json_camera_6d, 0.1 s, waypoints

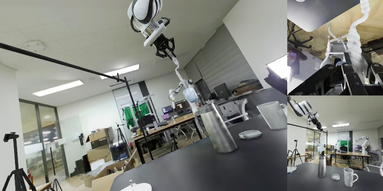R 177 -236 693, 70 65 27, -68 51 52, 23. Camera 263, -34 -92 21
{"arm": {"position": [0.177, -0.236, 0.693], "rotation": [-0.203, 0.556, -0.806, -0.680, 0.512, 0.524], "gripper": 0.023}}

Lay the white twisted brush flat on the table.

{"arm": {"position": [0.194, -0.243, 0.652], "rotation": [-0.388, 0.465, -0.796, -0.652, 0.472, 0.594], "gripper": 0.000}}
